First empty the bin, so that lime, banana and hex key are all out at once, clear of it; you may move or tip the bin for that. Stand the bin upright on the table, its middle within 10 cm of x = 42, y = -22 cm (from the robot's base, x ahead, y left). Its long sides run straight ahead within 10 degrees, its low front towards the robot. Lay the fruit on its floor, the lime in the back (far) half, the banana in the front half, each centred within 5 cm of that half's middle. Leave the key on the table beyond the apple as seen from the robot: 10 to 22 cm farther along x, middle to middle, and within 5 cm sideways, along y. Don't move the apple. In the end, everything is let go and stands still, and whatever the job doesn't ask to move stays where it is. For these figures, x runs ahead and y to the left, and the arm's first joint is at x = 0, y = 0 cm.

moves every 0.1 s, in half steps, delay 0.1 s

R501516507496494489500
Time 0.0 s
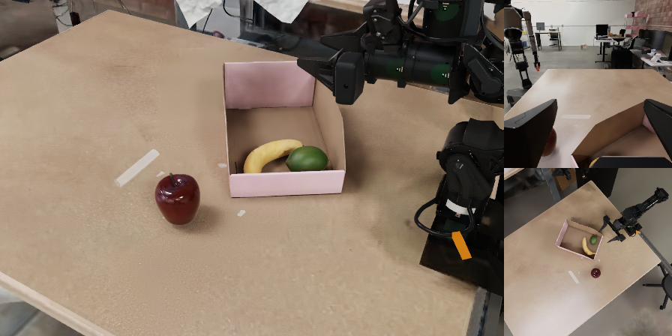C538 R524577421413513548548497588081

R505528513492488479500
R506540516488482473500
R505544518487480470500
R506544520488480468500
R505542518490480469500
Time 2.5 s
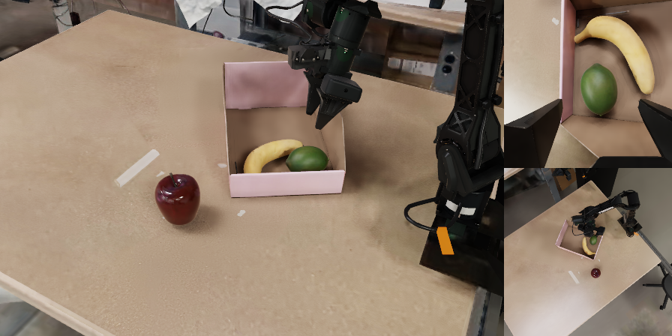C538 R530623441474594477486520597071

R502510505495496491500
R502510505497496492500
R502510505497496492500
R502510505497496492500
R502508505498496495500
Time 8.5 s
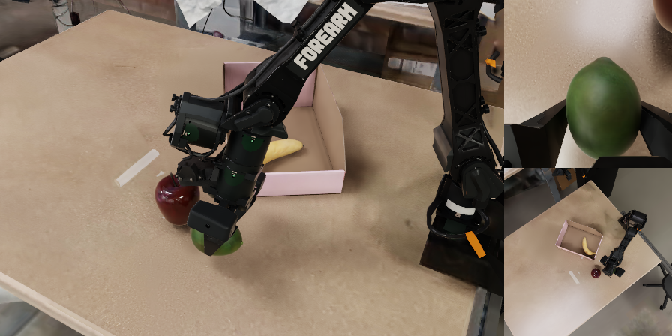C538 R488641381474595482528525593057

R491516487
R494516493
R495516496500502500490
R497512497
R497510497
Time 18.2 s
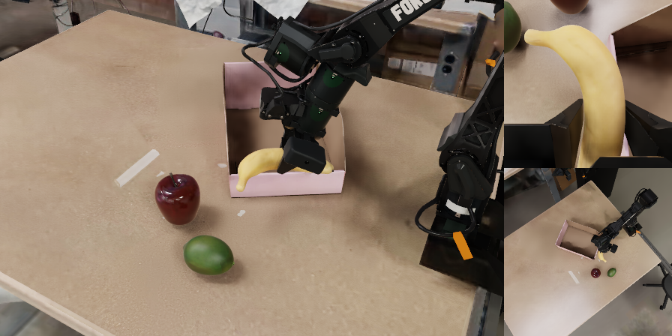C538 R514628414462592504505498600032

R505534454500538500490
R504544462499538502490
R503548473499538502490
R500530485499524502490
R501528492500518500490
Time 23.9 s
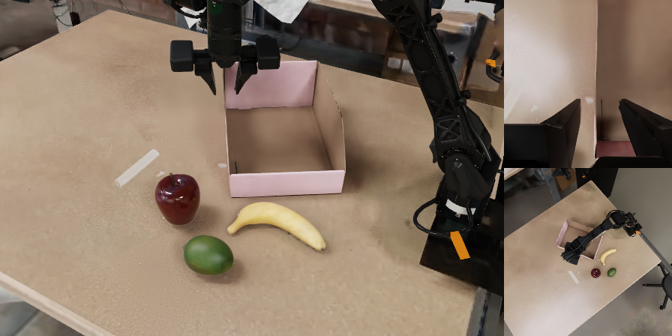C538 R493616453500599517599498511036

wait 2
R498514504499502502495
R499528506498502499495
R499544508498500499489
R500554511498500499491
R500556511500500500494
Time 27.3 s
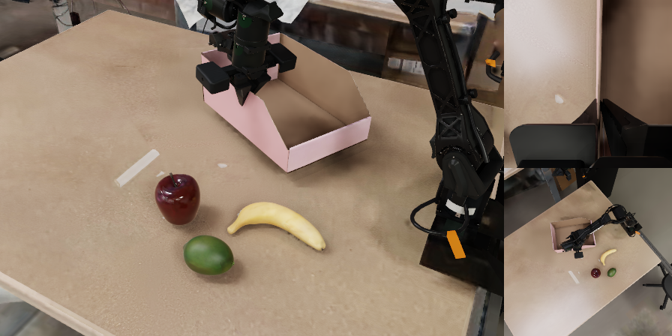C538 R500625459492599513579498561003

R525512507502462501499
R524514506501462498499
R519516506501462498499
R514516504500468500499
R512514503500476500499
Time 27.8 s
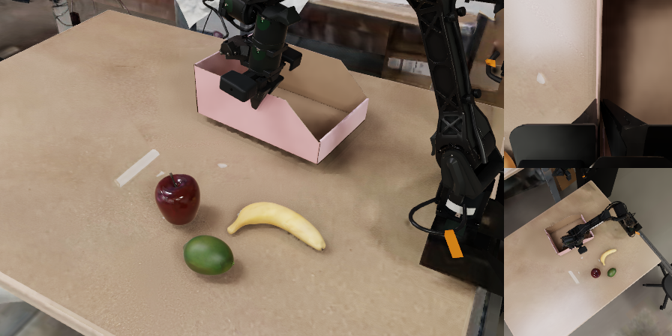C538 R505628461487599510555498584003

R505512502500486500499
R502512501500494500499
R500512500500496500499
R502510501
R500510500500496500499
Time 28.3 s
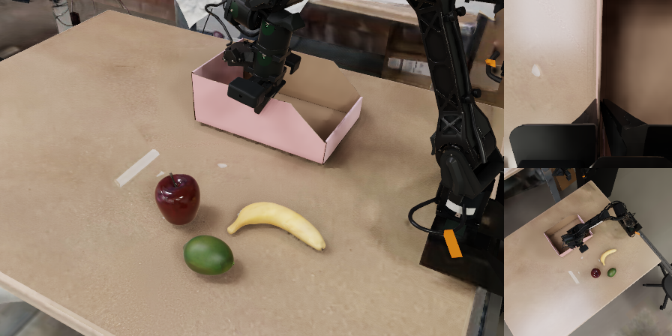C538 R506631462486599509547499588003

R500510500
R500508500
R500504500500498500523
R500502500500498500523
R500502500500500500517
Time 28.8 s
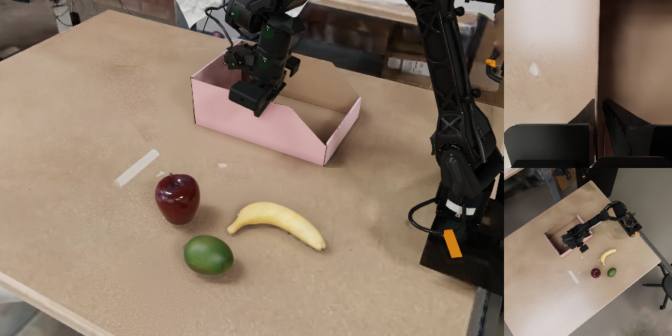C538 R506632462486599509545498589014

hold
hold
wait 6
R503480497
R507460494
R509448495498502499500
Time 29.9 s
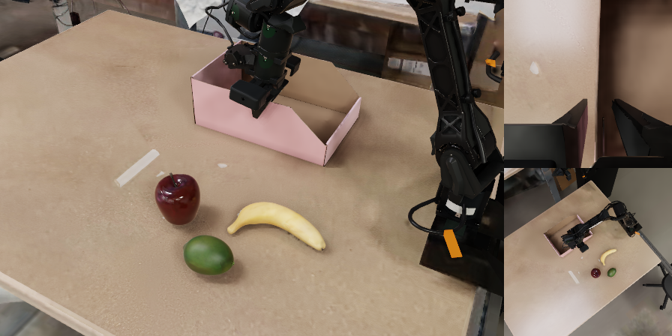C538 R507630461486599509545499589024

R510446498498506499500
R511456496493520497500
R511466494487532494500
R517474497485538493494
R521480498485538493494
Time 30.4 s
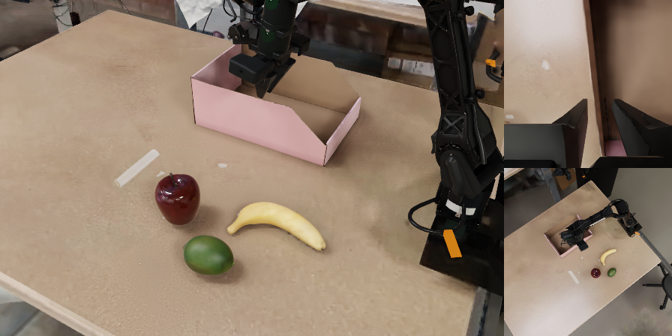C538 R510619460491600504561503579023

R525488498485538493493
R527496499484538493500
R529506500484538493495
R527510499485538493500
R524512500485538493495
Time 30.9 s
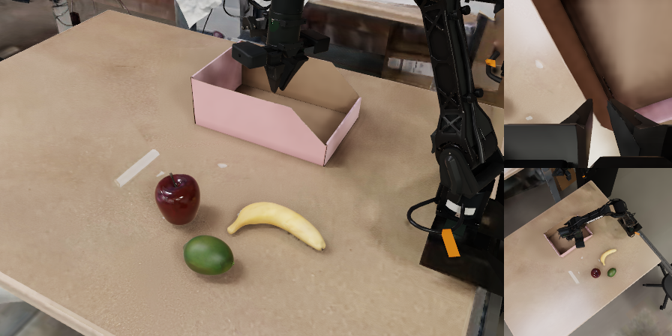C538 R517618460497600494582506557014

R524516500485538493500
R524516500485538493500
R523518502485538493500
R523516502484538493500
R522518501484538493500
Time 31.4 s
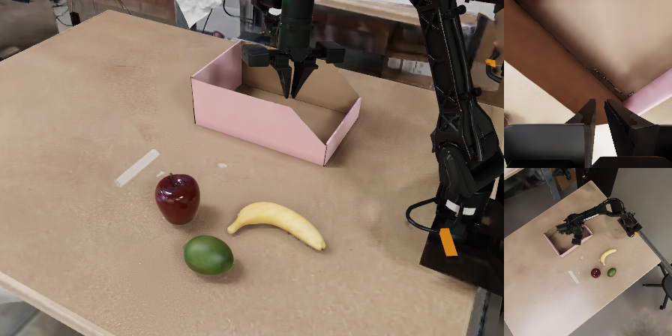C538 R523622460499598482596506527010

R522518501485538493490
R522518501485538493490
R521518498485538493500
R518520499485538493500
R519520497485538493500
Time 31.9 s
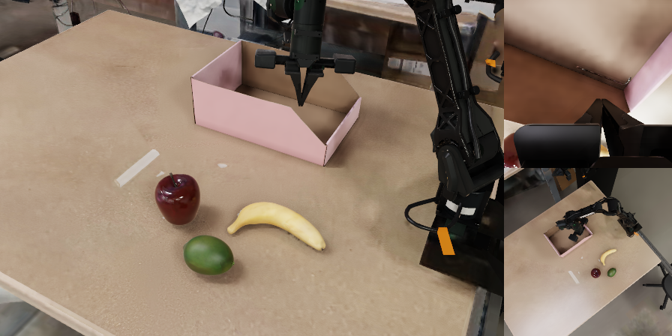C538 R529627459497596470600501494000

R518522499485538493500
R513524495484536493500
R509524495485534493500
R504516495491524496500
R501512494495514498500
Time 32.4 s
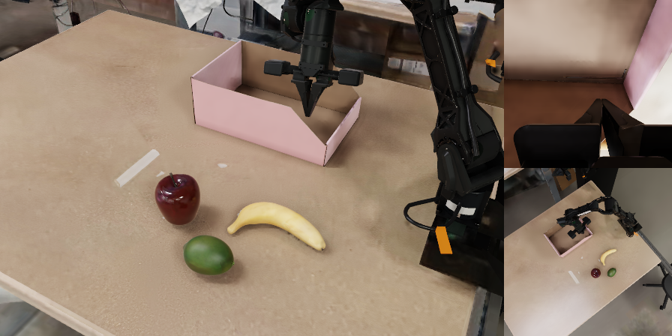C538 R533632457492591460593492464000

R498510495496508498500
R500512496498506499500
R499510497498506499500
R500510496
R497508497498506499500
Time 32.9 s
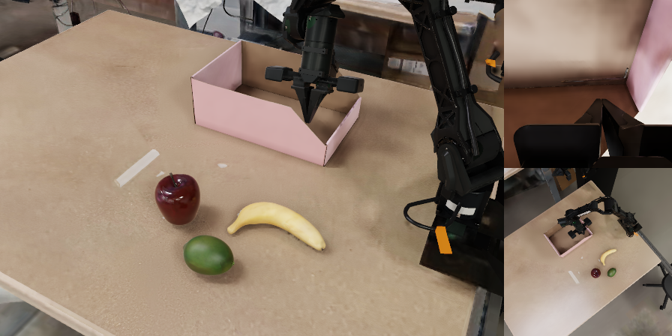C538 R533635456491591459590490458000

R498510495498506499500
R498506499
hold
hold
hold
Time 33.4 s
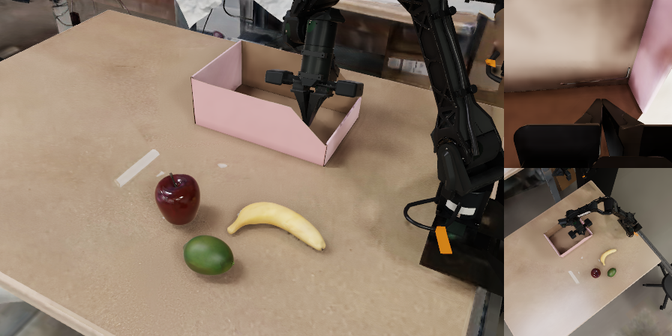C538 R532636455490590458589489456000

hold
R499512493
R497526483
R495540472
R493546471
R495540476
R496532479
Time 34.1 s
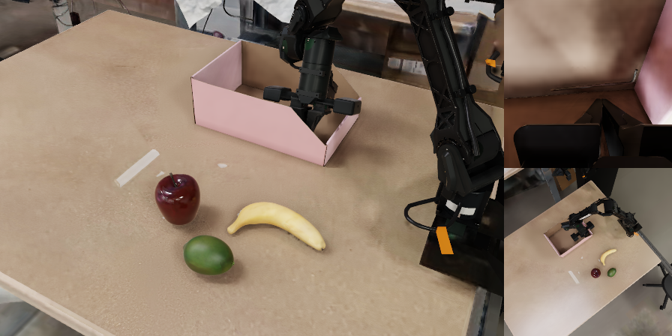C538 R531644450490590458589489456000

R498522486
R497516492
R498510495
R498508495
R496506500
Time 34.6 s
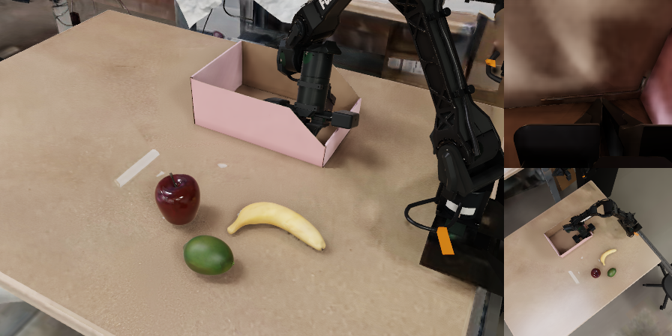C538 R531648448490590459589490456000

R495504502
R489502506
R484500510
R486500520503500499500
R491500529505500498500
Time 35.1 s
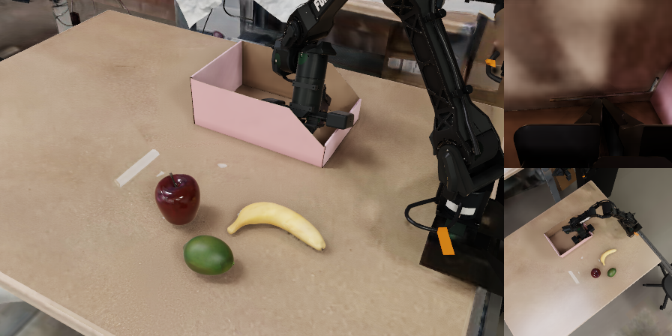C538 R528649449490590459589490456000

R502500534511500496500
R511500534513498495500
R516502532516498494500
R517500534516498494500
R516500533518498495500
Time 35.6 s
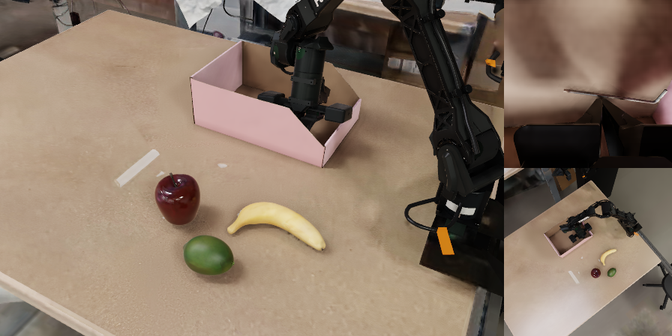C538 R530649456494594467589490455000

R518500532516500494500
R518502532516500494500
R518502532516500494500
R517502530516498494500
R516500527513498495500
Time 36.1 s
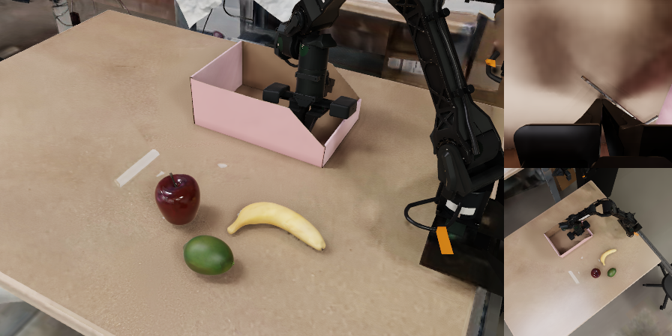C538 R534649464498598480589492455000

R510490516508500497500
R506482507
R502480501502484501514
R503482499502468501508
R505484498504462502509
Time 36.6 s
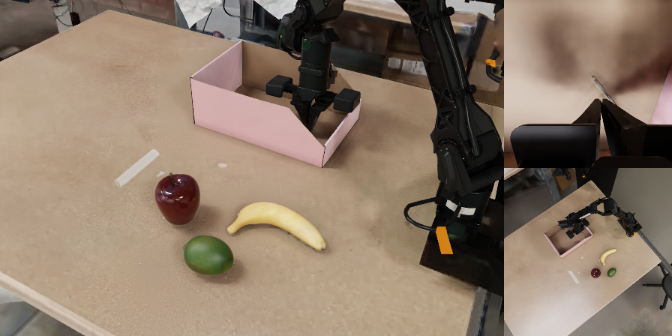C538 R536646467501599485593494464009

R504484500504462502500
R504486500504462502508
R504486500504462502507
R506486501504462502507
R505484498504462502500
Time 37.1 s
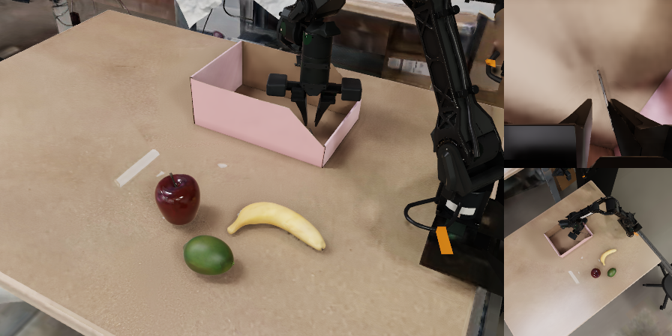C538 R536643468502599489600497493017

R505484498504462502500
R504484500504462502500
R504490502502478501500
R502498501500492500500
hold
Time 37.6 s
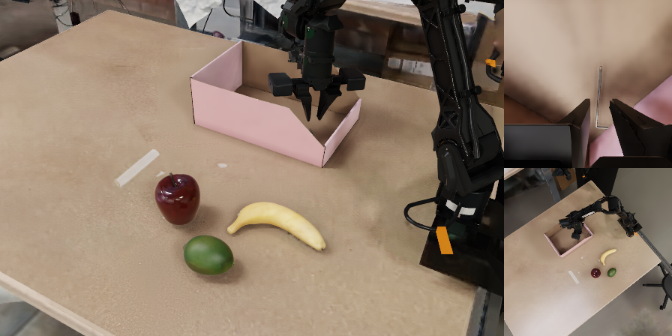C538 R537640469503600492598499520019

hold
hold
R502510501
R504520502
R503532499
R503538499
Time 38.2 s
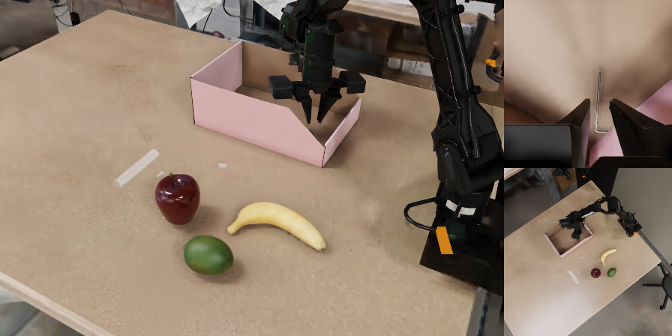C538 R537643469503600492598499519019

R501534498
R500526500
R501516498
R501510498
R498508499
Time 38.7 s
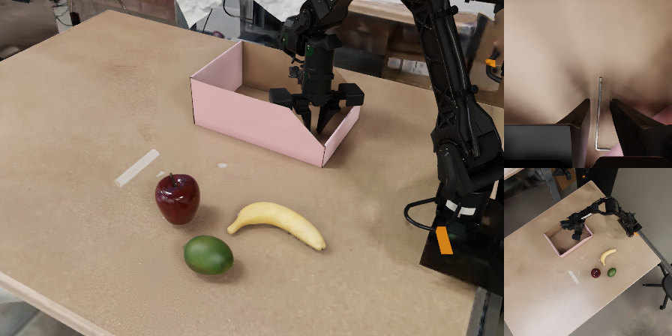C538 R538649469503600492598499519019

R498506499
R500504500500500500481
R502502501500500500481
R500502500500500500491
hold
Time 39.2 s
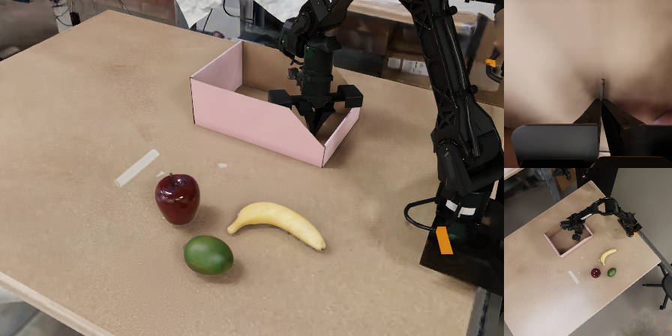C538 R537650469503600492598499520002

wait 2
R503490499
R501482498
R499472502
R493462506
R488444508500502504500
R486428507499502506500
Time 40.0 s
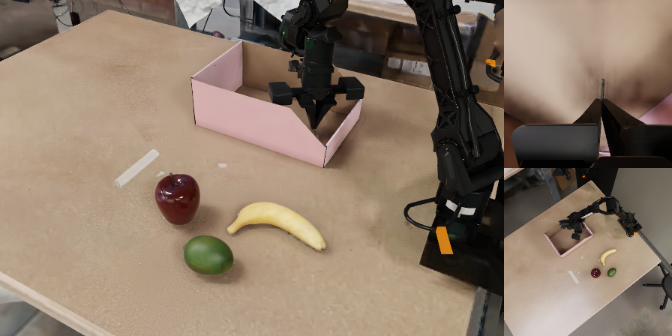C538 R537644469503600492598499520002

R479412508500502509500
R475404506500502509500
R468408503500502509500
R463416499500502509500
R459440493501502507500
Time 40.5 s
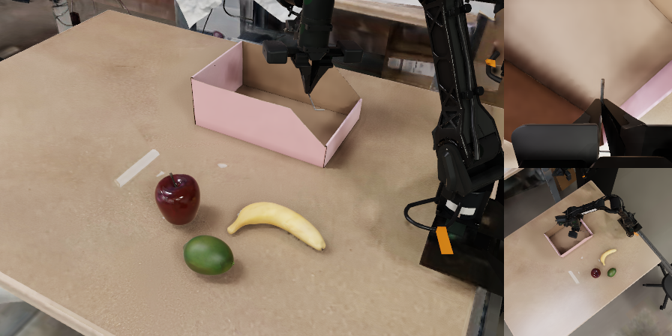C538 R532623470497600491598504518002

R459458488499502506500
R475480491
R490492498
hold
hold
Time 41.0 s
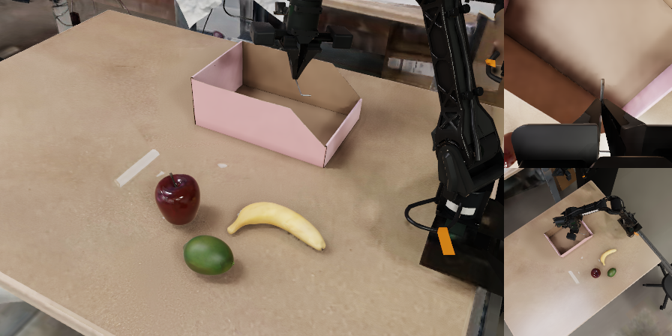C538 R526616469494599490598508516002

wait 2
R497482503
R494466504
R471460496502500505500
R452466485499502506500
R438480476499502506500
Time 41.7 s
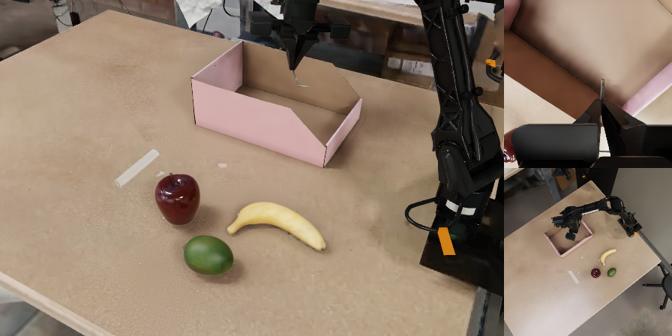C538 R522611469492599491598509517002

R435494473499502506500
R437508469499502506500
R434512470500502509500
R435516468499502506500
R438518467499502506500
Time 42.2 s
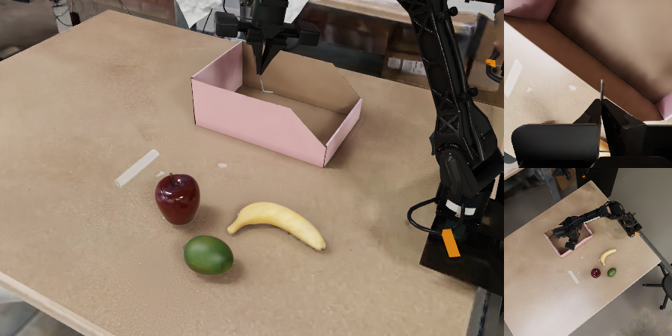C538 R506611461487599491598514515002

R438520467499502506500
R438520467499502508500
R440520468499502508500
R438520467499502506500
R438522467499502506500
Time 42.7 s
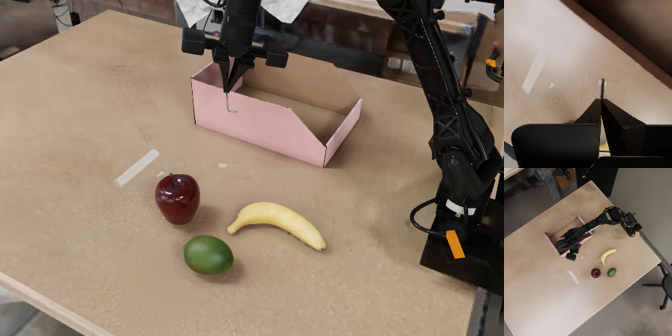C538 R491616453482598490597519513002

R438520467499502508500
R438518467500502509500
R437520469501502507500
R438520467499502506500
R438520467499502506500
